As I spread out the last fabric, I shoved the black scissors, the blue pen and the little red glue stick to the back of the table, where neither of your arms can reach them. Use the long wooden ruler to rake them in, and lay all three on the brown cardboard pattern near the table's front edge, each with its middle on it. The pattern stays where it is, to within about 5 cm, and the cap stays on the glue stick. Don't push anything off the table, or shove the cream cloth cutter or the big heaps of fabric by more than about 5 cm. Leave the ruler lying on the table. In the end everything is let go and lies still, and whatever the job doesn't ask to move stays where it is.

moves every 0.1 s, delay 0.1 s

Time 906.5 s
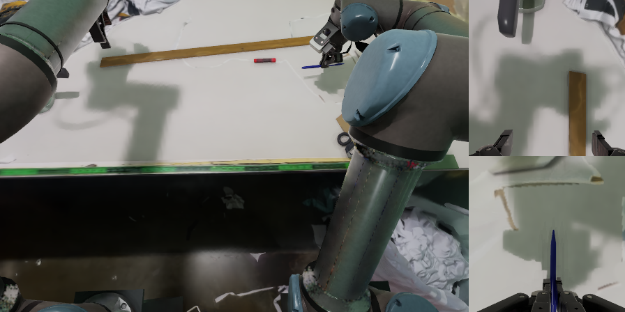C566 R576684412500600500515500401008 L409658415499600499486501599088

R550507391500490500493
R540509394500491500493
R531510403500492500493
R522510418500493500493
R514508438500495500493
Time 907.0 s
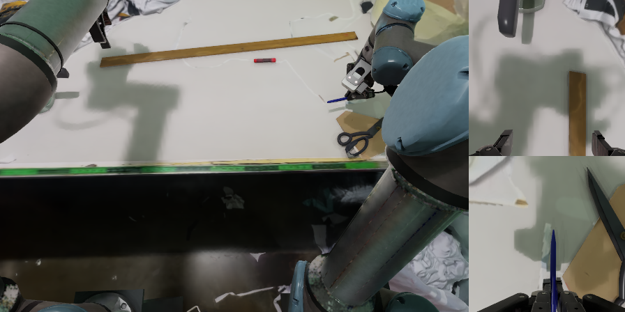C566 R591685381500600501525501403008 L409658415499600499486501599088

R508506460500497500493
R504504476
R502503488
R501502494
R501502497
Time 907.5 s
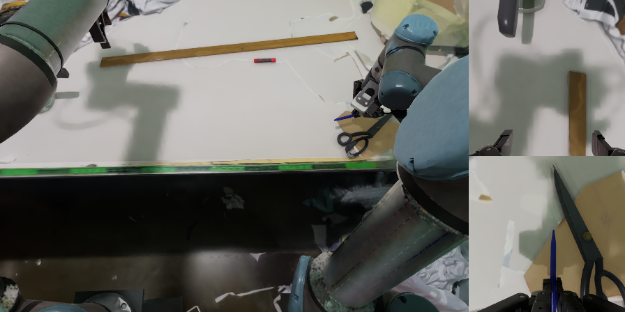C566 R594687369500600501528501404008 L409658415499600499486501599088

R500501498
R500501498
hold
hold
hold
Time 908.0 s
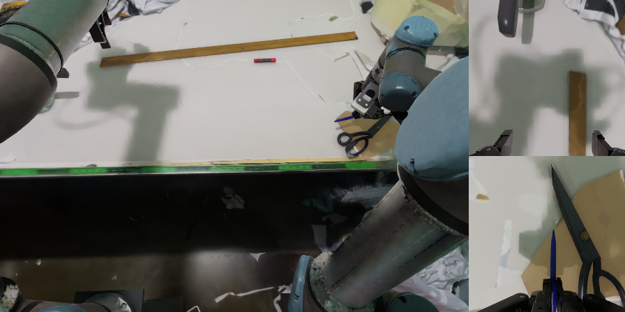C566 R594687368500600501528501404008 L409658415499600499486501599088

hold
R500506501
R500512501
R500514501
R500518500
R500519500
R500518500
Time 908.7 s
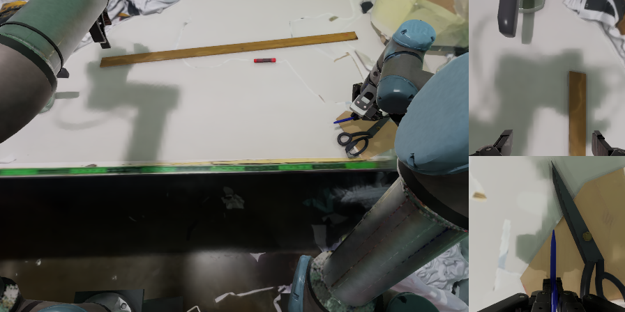C566 R594690368500600501528501404008 L409658415499600499486501599088

R500516500
R500513500
R500511500
R500507499499500500517
R500505499499500500517
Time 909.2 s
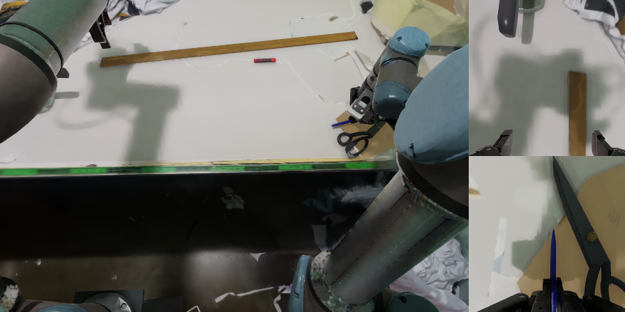C566 R594694368500600501528501404008 L409658415499600499486501599088

R500503499499500500517
R500502500500500500517
R499495500500500500513
R500487500
R500477500500500500512
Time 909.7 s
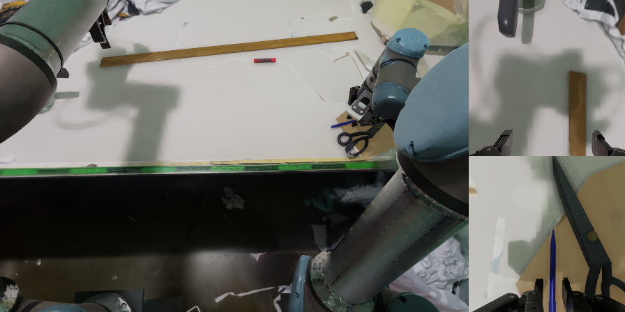C566 R594695368500600500528500404025 L409658415499600499486501599088

R500468501500500500512
R500468501500500500512
R500471501500500500512
R500479501500500500506
R500487501
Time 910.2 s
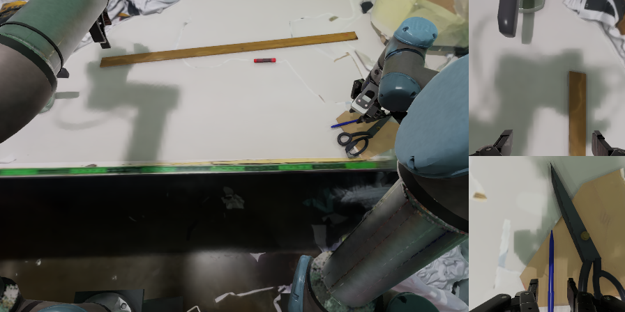C566 R594687368500600500528500404037 L409658415499600499486501599088

R500492501
R500495501
R500497501
R500498501
R500498501
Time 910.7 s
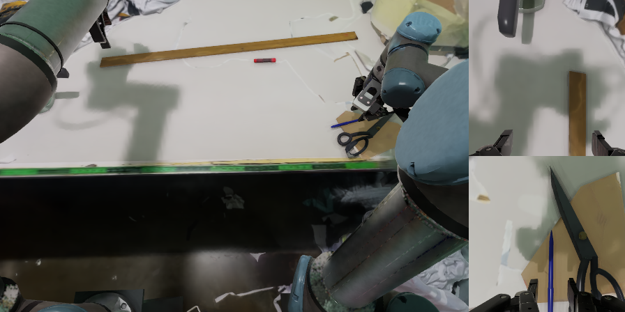C566 R594685368500600500528500404038 L409658415499600499486501599088

hold
hold
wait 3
R498500504
R494499516
R485497534500502500500
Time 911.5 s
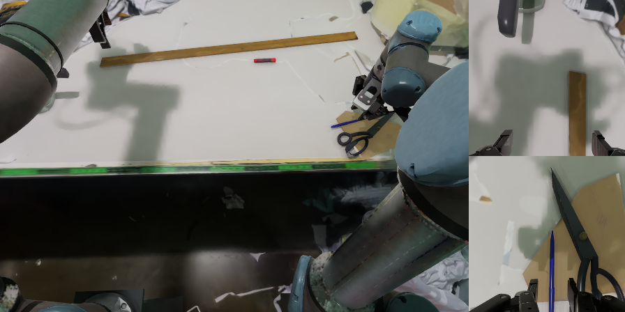C566 R594684368500600500528500404038 L409658415499600499486501599088

R474496554500504500500
R461495574500506500500
R446495590500508500500
R430496600500510500500
R414498604500510500500
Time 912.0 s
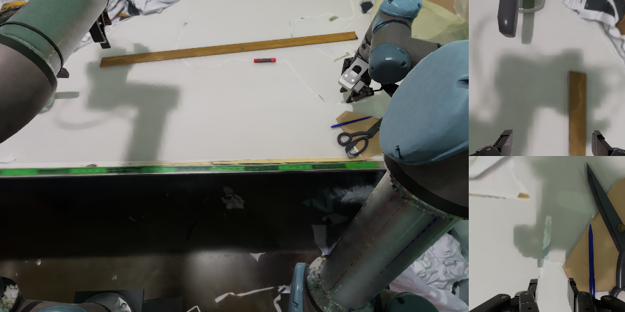C566 R585683386500600501524501403038 L409658415499600499486501599088

R429500580500508500500
R420502577500508500500
R412505572500508500500
R401507570499509500500
R395509564499509500500
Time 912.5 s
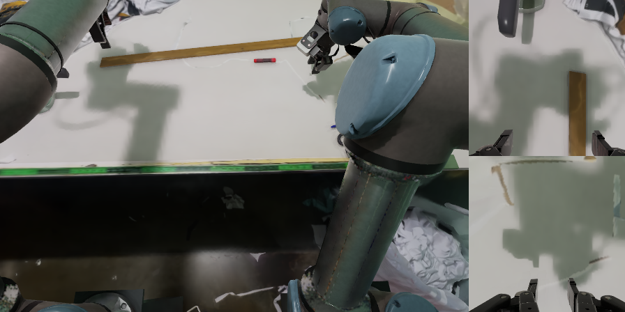C566 R561682412500600501514501401038 L409658415499600499486501599088

R398510553499509500500
R411510540500507500500
R432509528500505500500
R455507516500503500500
R474505509
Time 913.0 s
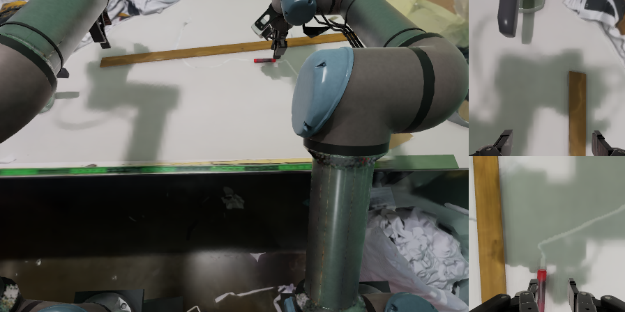C566 R533684427500600501506501400038 L409658415499600499486501599088

R486504504
R494503502
R497503501
R499503500
R500502500
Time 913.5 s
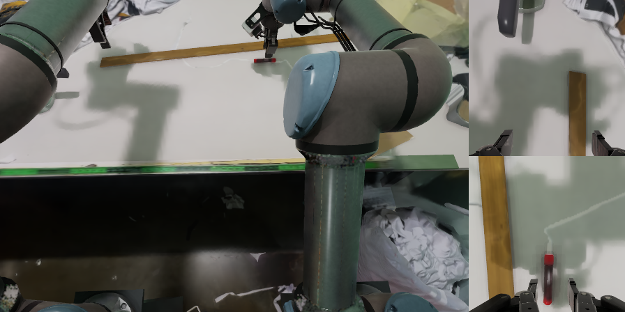C566 R528685429500600501505501400038 L409658415499600499486501599088

R500502499
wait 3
R500506501500501500500
R499511502
R498517504500503500500
R498516504
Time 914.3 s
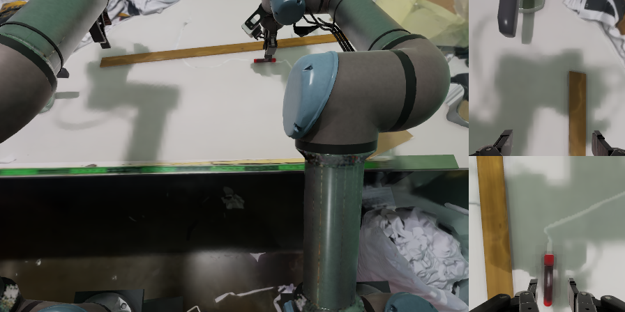C566 R528686429500600500505500400038 L409658415499600499486501599088

R498518503
R498518503
R499515503
R499514502
R500514501
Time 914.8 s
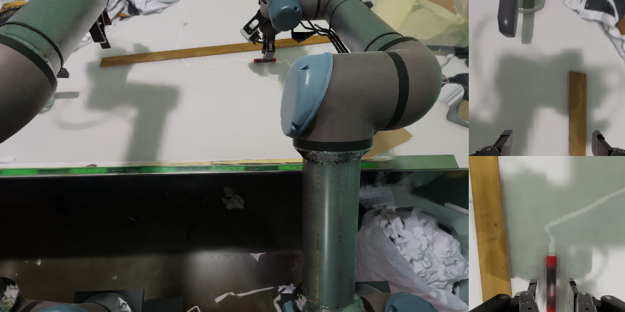C566 R527692430500600500503500400038 L409658415499600499486501599088

R500512500
R500510500
R500507500
R500504500
R500502500
